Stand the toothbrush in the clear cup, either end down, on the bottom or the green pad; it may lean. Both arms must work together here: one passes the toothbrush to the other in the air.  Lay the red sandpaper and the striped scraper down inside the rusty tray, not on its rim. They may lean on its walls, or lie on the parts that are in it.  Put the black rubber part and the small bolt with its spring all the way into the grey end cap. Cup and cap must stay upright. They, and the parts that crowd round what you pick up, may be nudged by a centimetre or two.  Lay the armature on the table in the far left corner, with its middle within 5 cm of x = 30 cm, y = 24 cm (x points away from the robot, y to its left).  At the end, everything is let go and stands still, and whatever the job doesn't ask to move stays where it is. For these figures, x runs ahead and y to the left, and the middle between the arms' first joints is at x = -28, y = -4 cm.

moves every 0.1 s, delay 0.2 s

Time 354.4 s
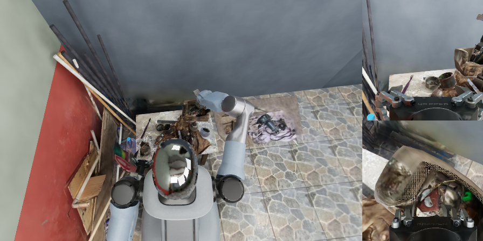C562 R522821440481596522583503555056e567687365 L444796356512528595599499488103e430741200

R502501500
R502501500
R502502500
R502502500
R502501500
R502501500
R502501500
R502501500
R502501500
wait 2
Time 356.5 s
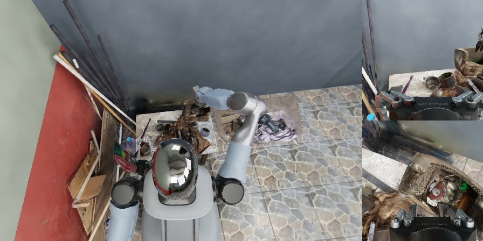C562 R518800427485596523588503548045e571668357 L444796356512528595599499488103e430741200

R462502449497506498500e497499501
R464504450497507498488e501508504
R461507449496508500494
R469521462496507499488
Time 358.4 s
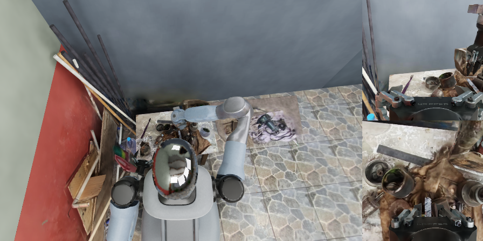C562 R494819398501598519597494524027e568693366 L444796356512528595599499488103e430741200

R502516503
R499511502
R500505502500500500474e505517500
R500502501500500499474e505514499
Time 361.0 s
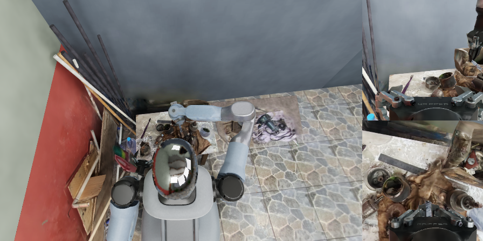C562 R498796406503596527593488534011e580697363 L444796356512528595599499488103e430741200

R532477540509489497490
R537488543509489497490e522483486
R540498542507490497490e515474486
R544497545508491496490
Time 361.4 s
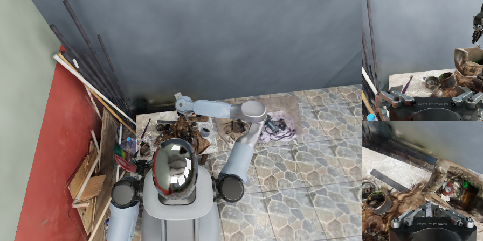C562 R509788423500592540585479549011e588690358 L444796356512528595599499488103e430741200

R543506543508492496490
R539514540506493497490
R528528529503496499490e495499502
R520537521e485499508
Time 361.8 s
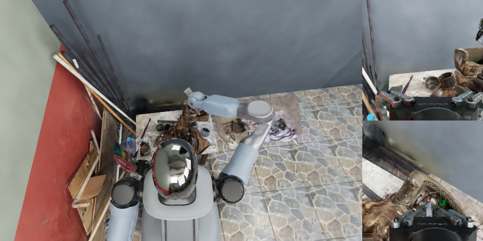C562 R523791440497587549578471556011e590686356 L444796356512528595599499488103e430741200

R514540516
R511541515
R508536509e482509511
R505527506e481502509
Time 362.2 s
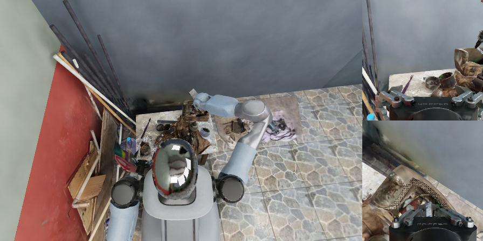C562 R527807446497587549577471557011e586689359 L444796356512528595599499488103e430741200

R505518506
R504517504
R502512500500500499514
R501504500500500499511e494497502
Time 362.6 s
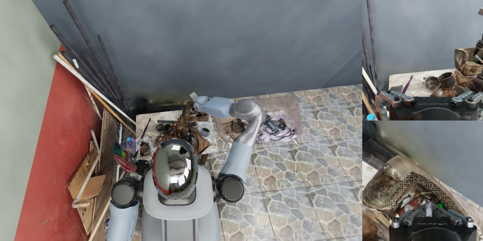C562 R528814448497587549577470556011e582691362 L444796356512528595599499488103e430741200

R501499501501500500509e495495501
R502498502
hold
hold
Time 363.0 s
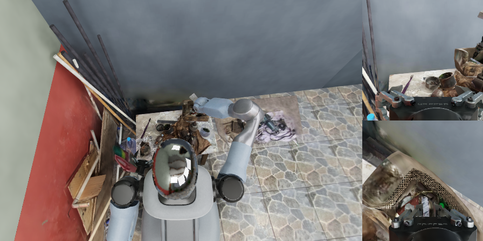C562 R528815448498587550577470556021e581691362 L444796356512528595599499488103e430741200

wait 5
R499490497
R499479494
R497466486499501501500
R495459477497502502500e505461486
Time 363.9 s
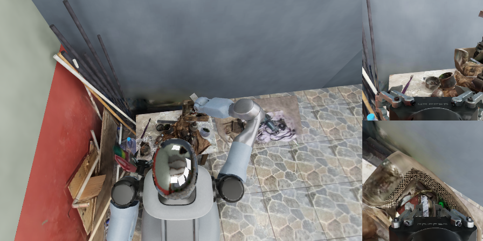C562 R529812447498587550577470556021e582687361 L444796356512528595599499488103e430741200

R490469462494506504500e504464486
R490483450492509506500
R488497441489510507500
R487499443489511508500e509487489
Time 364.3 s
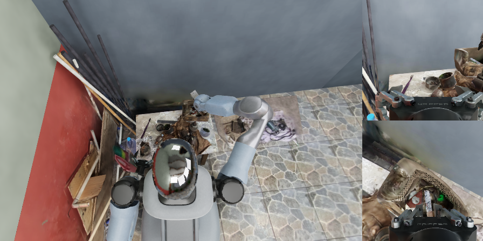C562 R527800432497591542584479550021e585676356 L444796356512528595599499488103e430741200

R486499444489511508500e507487490
R491500443489512507500
R491512450488513508500
R490523456487514510500
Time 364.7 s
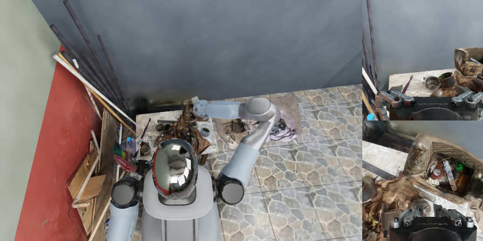C562 R523800409493596527594497535021e590674352 L444796356512528595599499488103e430741200

R495538475488513509500
R498547490489511507500e509543511
R501539501492509505500e508541509
R501528503494507504500
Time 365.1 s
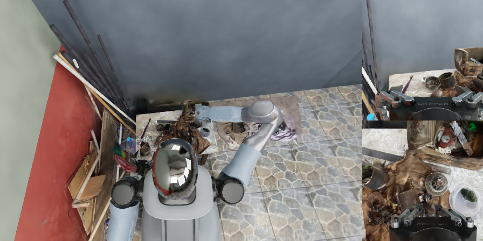C562 R520813397484598512598513517021e594680352 L444796356512528595599499488103e430741200

R499513503498503502500
R500505502
hold
hold
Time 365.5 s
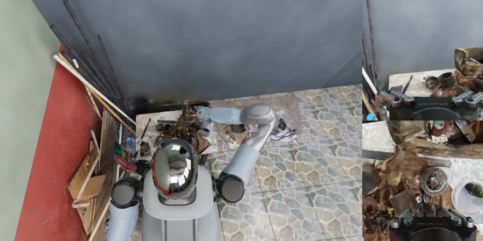C562 R520820398482598509598517510021e594690355 L444796356512528595599499488103e430741200

hold
R496512500
R493522501500498500500
R495527500
R498525503e499526505
R499519502e503525502
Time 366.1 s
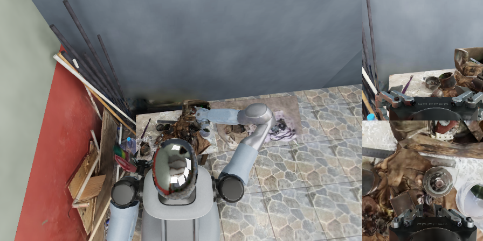C562 R518826398481598509598518513021e593694357 L444796356512528595599499488103e430741200

R498513501
R499506501500500500479
R500502501500500500479
R500500501500500500487
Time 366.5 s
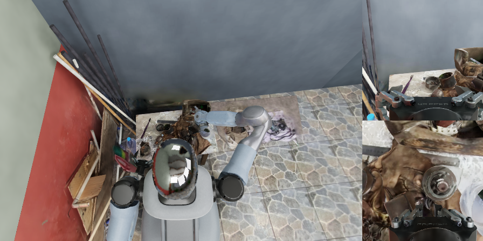C562 R517832398482598508598517512014e593700358 L444796356512528595599499488103e430741200

R500500501500500500487
R500500501500500500487
R502492500
R503484499
R504474499
R504470498e517491487
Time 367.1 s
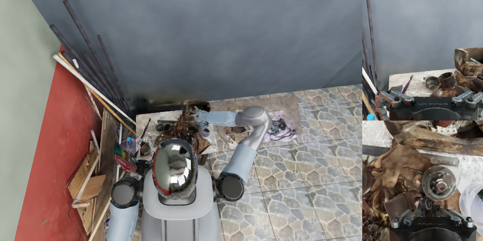C562 R518830398482598508598517512014e594699357 L444796356512528595599499488103e430741200

R504474498e517495488
R502480498
R500489498
R500495499
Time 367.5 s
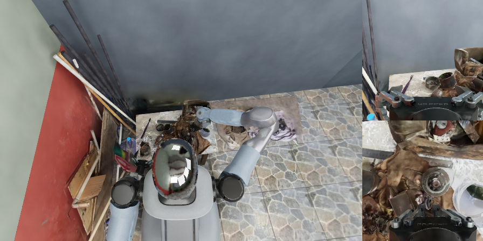C562 R520819398482598508598517512014e599696353 L444796356512528595599499488103e430741200

R500499498
hold
hold
hold
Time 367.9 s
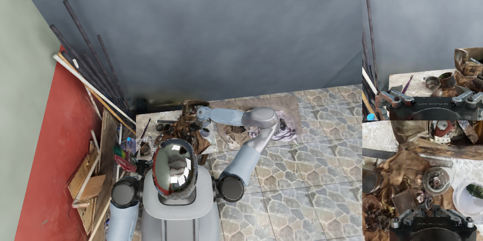C562 R520819397482598508598517512014e599694353 L444796356512528595599499488103e430741200

R498489499
R495479498
R477474501502498500490
R462475503502497500490
R449484505502497500490e472506519
R447493511503498499490e467517522
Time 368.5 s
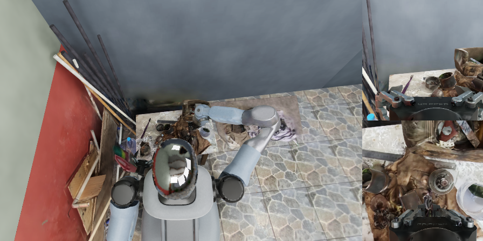C562 R509809398482598509598516515014e593693356 L444796356512528595599499488103e430741200

R444501509
R444501510501498500490
R446500513502498500490e460525518
R446501513502499500490e462531515
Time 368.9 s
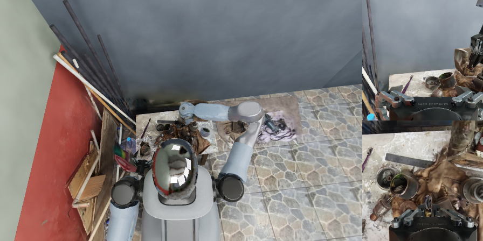C562 R486808401483598512597515518014e577698364 L444796356512528595599499488103e430741200

R444503511501499500490
R444502512502498500490
R455513511e461533506
R465526509e469544502
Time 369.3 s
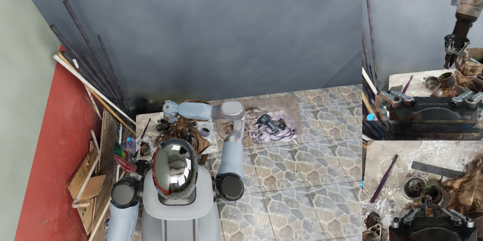C562 R466809404482598513597514521014e563706368 L444796356512528595599499488103e430741200

R481531502
R491525502
R500514503e498518498
R501506500e500514498
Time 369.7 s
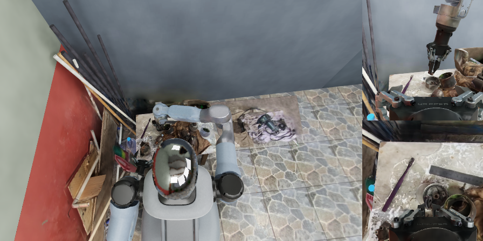C562 R456819406483597514597514521014e553717369 L444796356512528595599499488103e430741200

hold
hold
hold
hold
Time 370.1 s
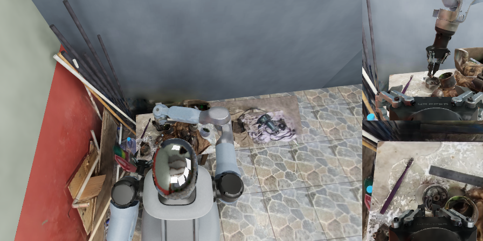C562 R456819406482597514597515521014e552720368 L444796356512528595599499488103e430741200

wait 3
R501507501
R502513503
R501516502
R500515501
R499514500e496512498
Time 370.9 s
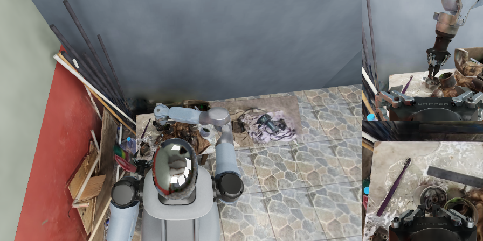C562 R457824407482597514597514521014e552723368 L444796356512528595599499488103e430741200

R499514501e496512498
R498508500500500500514
R498502500500500500505
hold
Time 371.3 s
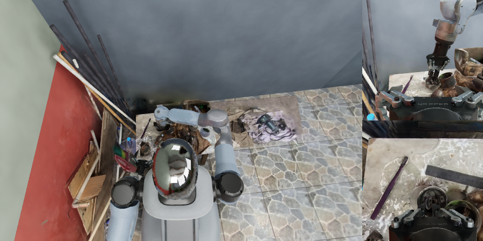C562 R457828408483598514597514521015e551725367 L444796356512528595599499488103e430741200

hold
hold
hold
hold
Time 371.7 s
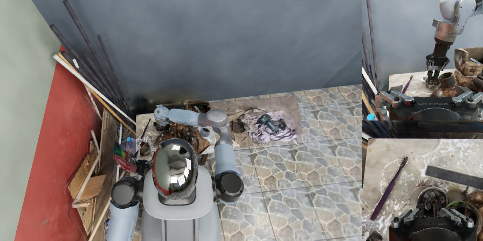C562 R456828407483598514597514521019e551725368 L444796356512528595599499488103e430741200

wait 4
R500489498
R501478497
R505461497
R510452496
R528461494501497498500
R544476491500494496500e541488495
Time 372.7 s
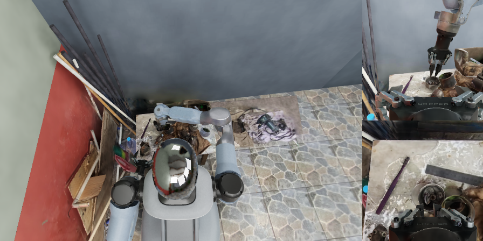C562 R461814406484598513597513521019e559719368 L444796356512528595599499488103e430741200

R555489489499493495500e546492491
R553493489500494496500
R554494489500494496500
R555495488500493495500
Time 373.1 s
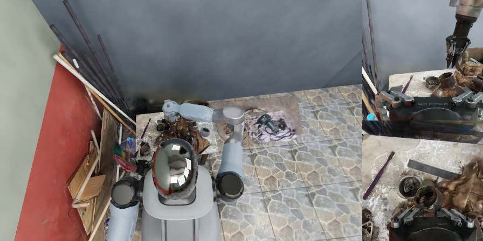C562 R480809403488599512596508528019e573714366 L444796356512528595599499488103e430741200

R555495489500493495500e537478485
R554495489500494495500e535474483
R556496491500494495500
R556499490499493495500
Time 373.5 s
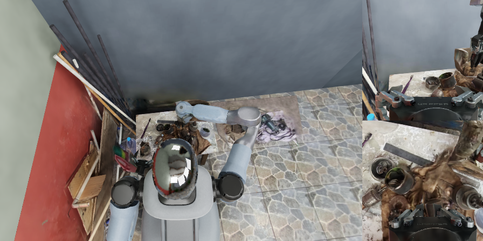C562 R506807399495599510593501537019e589705359 L444796356512528595599499488103e430741200

R543516493499493495500e509467492
R532528499500493494500
R517531499499495495500
R508524503500498497500
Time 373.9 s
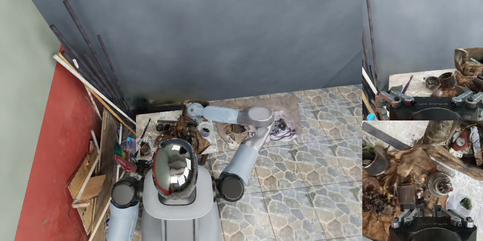C562 R522815397501600509588495546019e594698356 L444796356512528595599499488103e430741200

R501513502e489495506
R501506499e492491504
R501498503
hold
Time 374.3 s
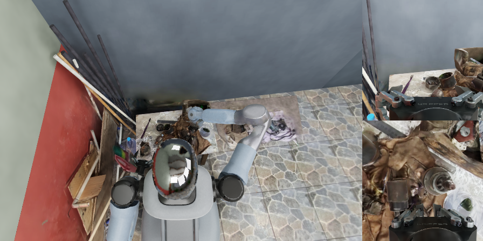C562 R522820397502600509588494548019e591697358 L444796356512528595599499488103e430741200

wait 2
R500508501501501500500
R501517501501503500500
R502526499e486502508
R502529501e482500509
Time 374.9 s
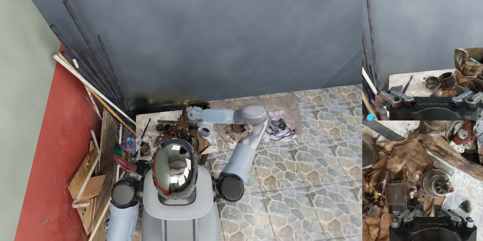C562 R522824397502600510589494545019e588697359 L444796356512528595599499488103e430741200

R504521504
R504516503
R501513501e488497505
R501511500e485492506
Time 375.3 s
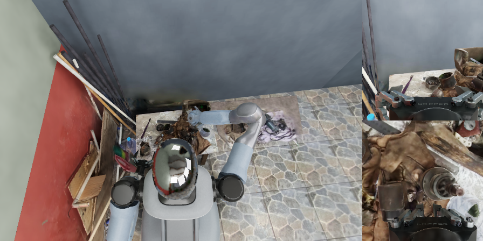C562 R523832398502599510589493545019e584697362 L444796356512528595599499488103e430741200

R502504502501500499481
R502501502501501500481
R501500500500500500490
hold
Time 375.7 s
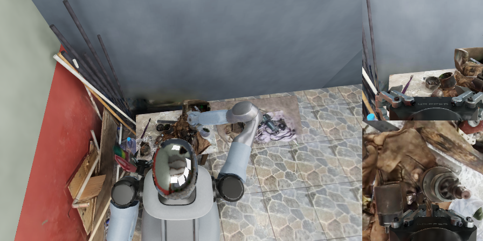C562 R523834399503599510589493545005e581697363 L444796356512528595599499488103e430741200

hold
hold
R500492499
R500484499
R499475498
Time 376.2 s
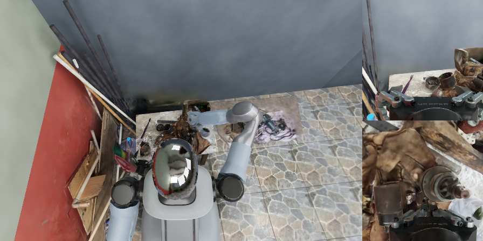C562 R523833398503599510589493545005e581695362 L444796356512528595599499488103e430741200

R498470497e497469495
R497473497e493469496
R500480498
R500491497
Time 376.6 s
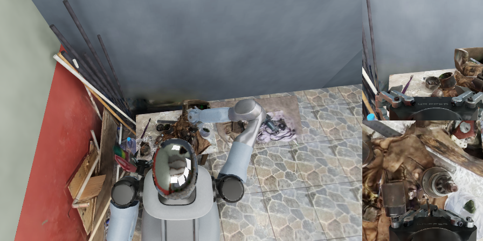C562 R523823398503599510589493545005e582688361 L444796356512528595599499488103e430741200

R500498498
R501500499
R501500499
R498489498500498501496
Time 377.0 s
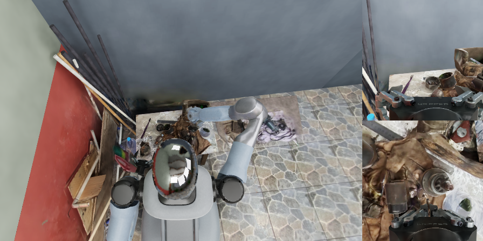C562 R523820397503599510589493545005e581683360 L444796356512528595599499488103e430741200

R495479498501496501496
R478472503503491503496
R464470505503488504496e481474498
R452481510503487504496e467481506
R448492516504487503496
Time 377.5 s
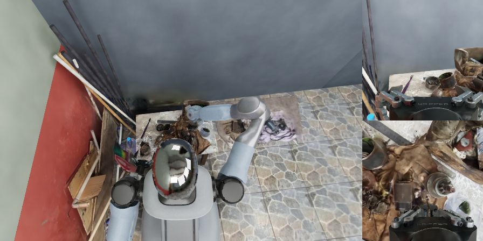C562 R512810398496599513582496557005e577678360 L444796356512528595599499488103e430741200

R445499517503488503496
R444500516503489504496
R444500517503489504496
R445501517503489504496e463510509
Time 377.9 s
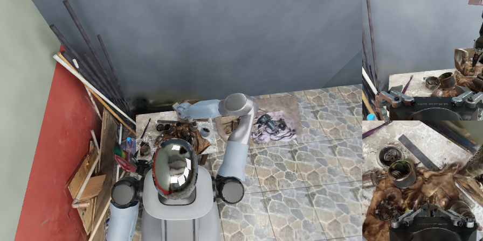C562 R493808403490598516572496569005e565677363 L444796356512528595599499488103e430741200

R443502518503489504496e462512508
R445504518503489503496
R457518514502493503496
R468531511502496502496
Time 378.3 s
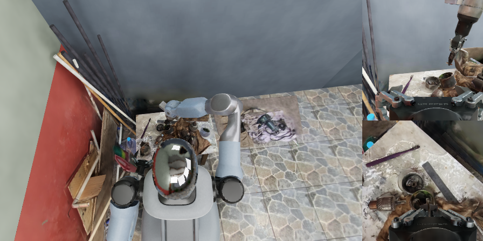C562 R468810410482597517559497581005e551685366 L444796356512528595599499488103e430741200

R485533506
R491527501
R497514501
R499505499
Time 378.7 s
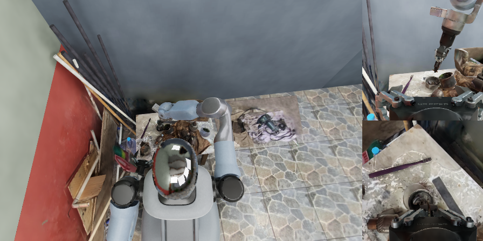C562 R461820412480596518556496582005e545694368 L444796356512528595599499488103e430741200

hold
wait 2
R498506501
R498512502
R498515501
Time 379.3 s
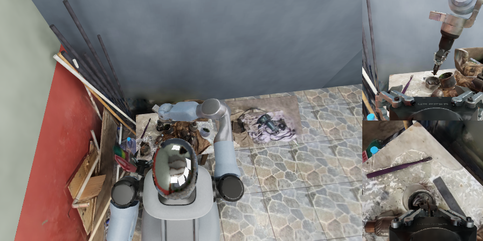C562 R461823412480596518557496582005e545700369 L444796356512528595599499488103e430741200

R497513501
R497512500
R497512500
R498507500499500500514
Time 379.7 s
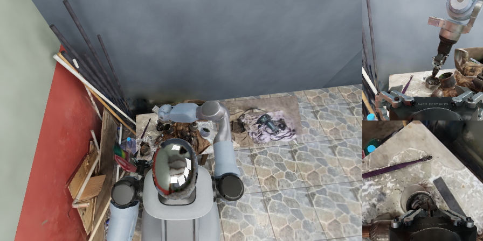C562 R460828412480596518557496582005e545705369 L444796356512528595599499488103e430741200

R499503499499500501507
R498500500500500501505
hold
R499501498
